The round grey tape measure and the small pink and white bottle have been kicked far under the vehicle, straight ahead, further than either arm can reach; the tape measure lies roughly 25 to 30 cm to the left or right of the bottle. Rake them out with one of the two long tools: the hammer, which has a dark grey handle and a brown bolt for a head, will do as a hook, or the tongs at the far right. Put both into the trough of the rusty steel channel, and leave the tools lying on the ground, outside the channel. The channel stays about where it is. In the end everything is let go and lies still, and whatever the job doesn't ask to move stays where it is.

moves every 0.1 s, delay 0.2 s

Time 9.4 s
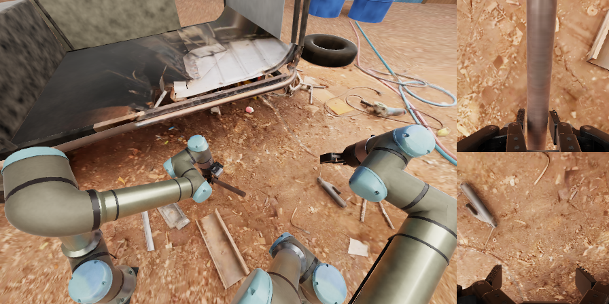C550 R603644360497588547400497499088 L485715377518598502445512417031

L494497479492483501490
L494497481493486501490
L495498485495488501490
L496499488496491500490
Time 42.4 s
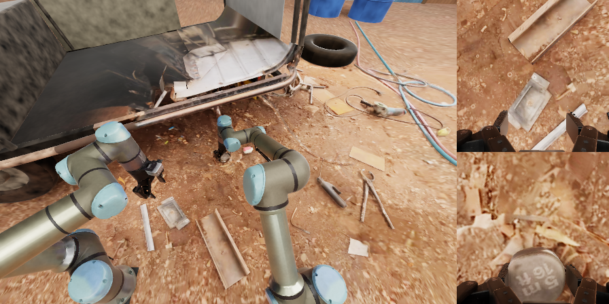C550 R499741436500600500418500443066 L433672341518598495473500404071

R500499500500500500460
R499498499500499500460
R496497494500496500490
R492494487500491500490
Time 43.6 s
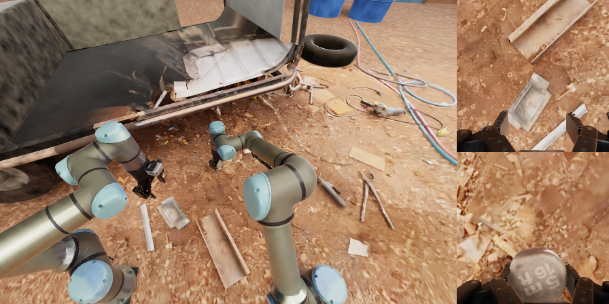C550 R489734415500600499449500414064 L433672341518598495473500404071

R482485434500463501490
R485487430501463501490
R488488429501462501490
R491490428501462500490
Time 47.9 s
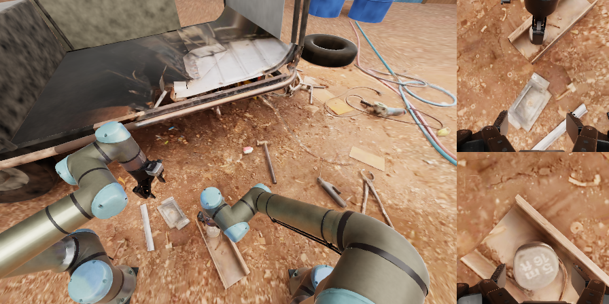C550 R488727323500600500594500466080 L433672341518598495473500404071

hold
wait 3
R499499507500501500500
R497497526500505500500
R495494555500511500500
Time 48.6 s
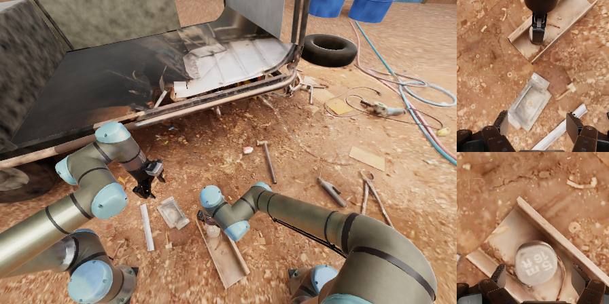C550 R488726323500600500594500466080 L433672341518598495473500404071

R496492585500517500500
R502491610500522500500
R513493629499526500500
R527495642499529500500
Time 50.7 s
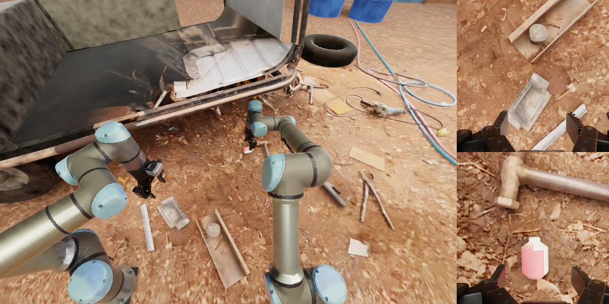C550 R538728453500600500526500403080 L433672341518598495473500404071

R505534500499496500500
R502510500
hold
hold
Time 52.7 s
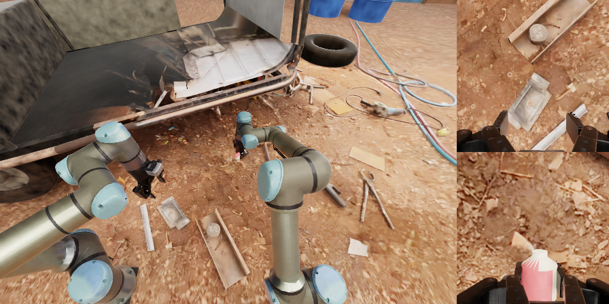C550 R520732432500600500555500417039 L433672341518598495473500404071

R439473362500457500490
R452479354500456500490
R467485350500456500490
R483492351500457501490
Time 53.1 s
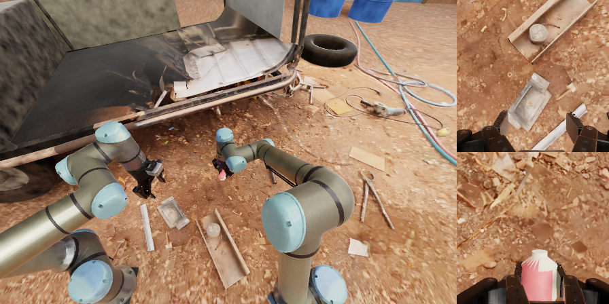C550 R497722386501600499589499454039 L433672341518598495473500404071

R498499358501458501490
R510505369500461501490
R519509384501464500490
R524511402500469500490
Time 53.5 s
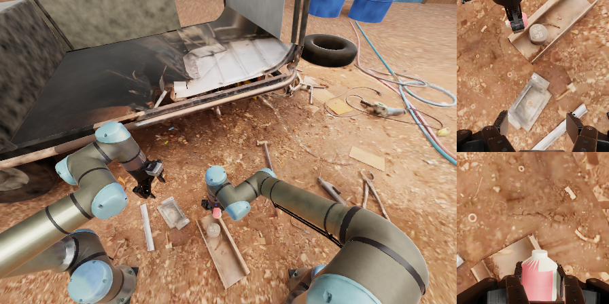C550 R493720327500600500599500512039 L433672341518598495473500404071

R524512421500474500490
R521511443500481500490
R513508465500488500490
R506503485500495501490
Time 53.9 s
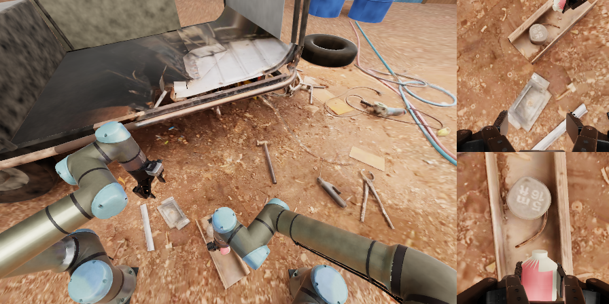C550 R501724299501600500591500542039 L433672341518598495473500404071

R501500496
hold
hold
hold
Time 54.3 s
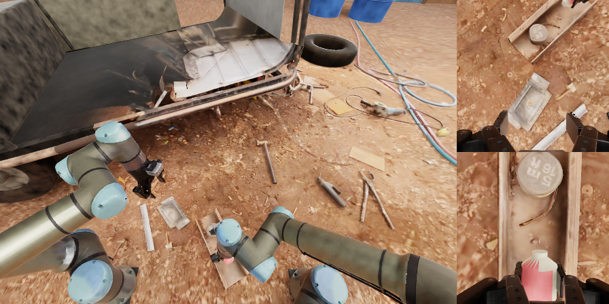C550 R503725293500600499587500549039 L433672341518598495473500404071

R500514501
R501539504
R503549504
R503532502
R502510500
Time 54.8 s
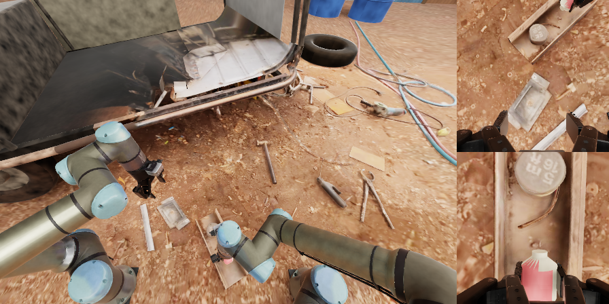C550 R503733294500600500587501549039 L433672341518598495473500404071

hold
hold
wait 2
R500500500500500500516
R500500500500500500516
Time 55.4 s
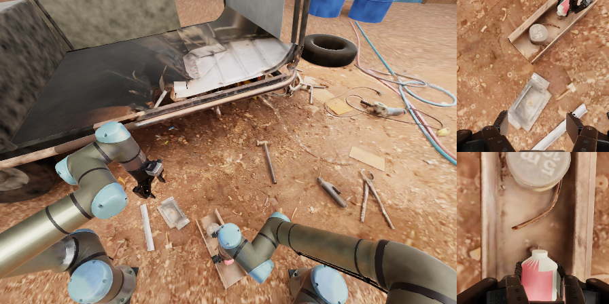C550 R504738294500600500587500549039 L433672341518598495473500404071

R500500500500500500516
R500500500500500500509
R500494500
R500488500
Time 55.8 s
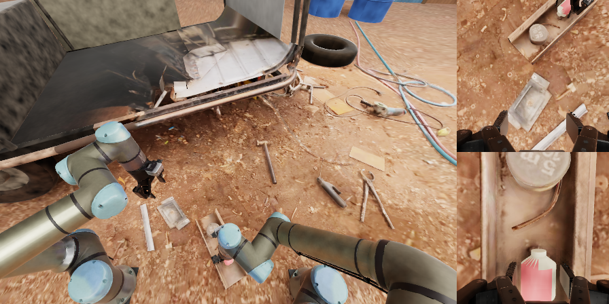C550 R504738294500600500587500549055 L433672341518598495473500404071

R499482501
R499482501
R499483501
R500484500
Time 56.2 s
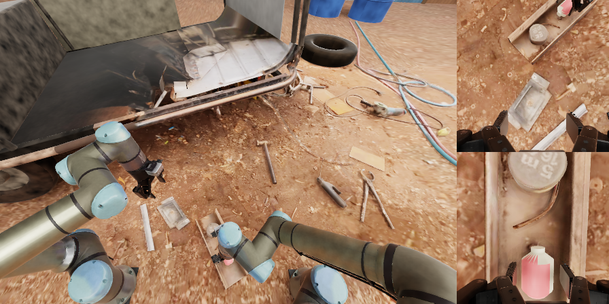C550 R504733294500600499587500549055 L433672341518598495473500404071

R499484501
R499483501
R499483501
R500482500
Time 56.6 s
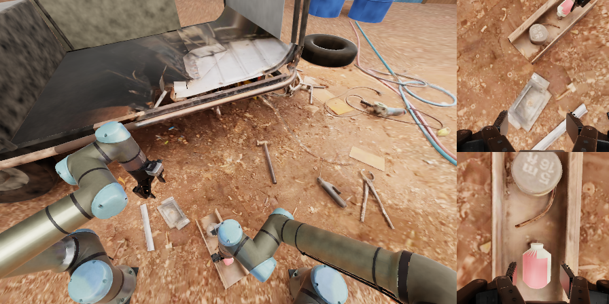C550 R504728294500600499587500549055 L433672341518598495473500404071

R500483500
R500483500
R499490501
R499495501
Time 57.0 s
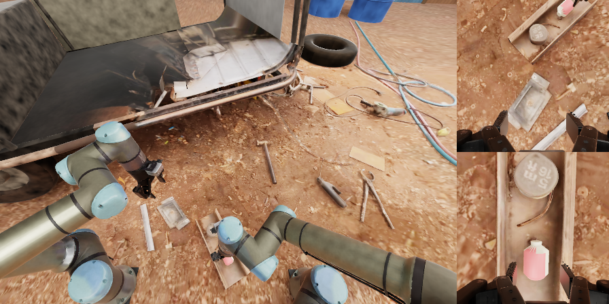C550 R504722294500600499587500549055 L433672341518598495473500404071

hold
hold
hold
hold
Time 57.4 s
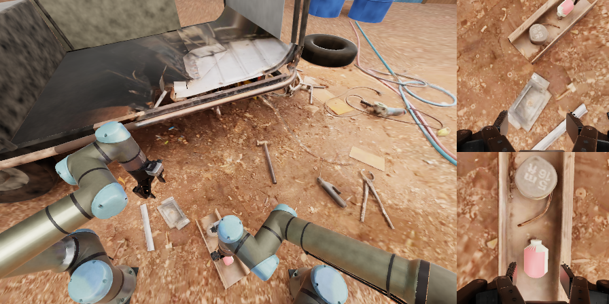C550 R504721294500600499587500549055 L433672341518598495473500404071

hold
hold
hold
hold
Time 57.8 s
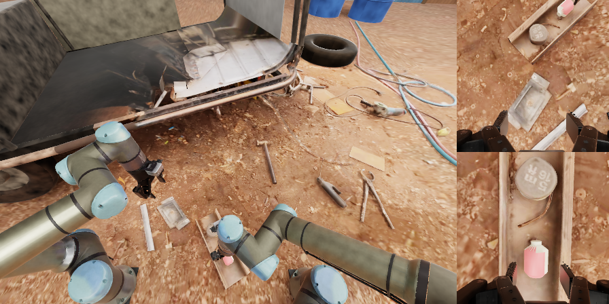C550 R504720294500600500587500549055 L433672341518598495473500404071

hold
hold
hold
hold
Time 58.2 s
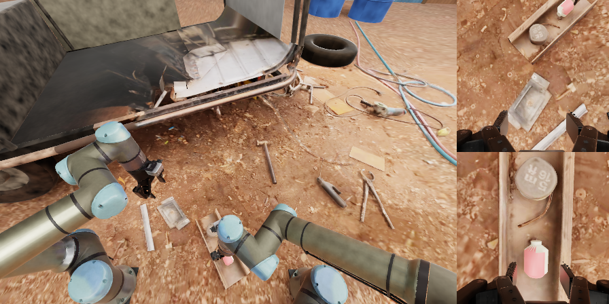C550 R504721294500600500587500549055 L433672341518598495473500404071

hold
hold
hold
hold
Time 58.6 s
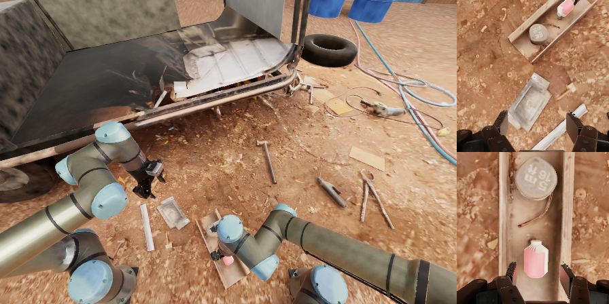C550 R504721294500600500587500549055 L433672341518598495473500404071

done
